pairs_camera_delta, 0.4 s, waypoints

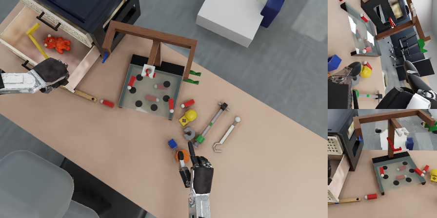R 67 127 948, -27 -87 41, 36 -48 -80, 68, tips 22 -2 163, 10 80 151, -2 34 79, -16 33 80, -26 24 71. L -327 -92 970, 1 -5 100, 77 -64 -4, 19, tips -23 27 160, -10 55 147, 2 34 81, 17 32 80, 27 23 72. Camera 1097, 1 -23 -97

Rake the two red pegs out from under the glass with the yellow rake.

R: position x=+0 y=+0 z=+0 rotation rx=+0.1 ry=+0.1 rz=-0.1 grip=+5 thumb thumb_x=+0 thumb_y=+0 thumb_z=+0 index index_x=+0 index_y=-1 index_z=+0 | L: position x=+18 y=+103 z=-23 rotation rx=-1.7 ry=+1.1 rz=+24.5 grip=-19 index index_x=+0 index_y=+0 index_z=+0
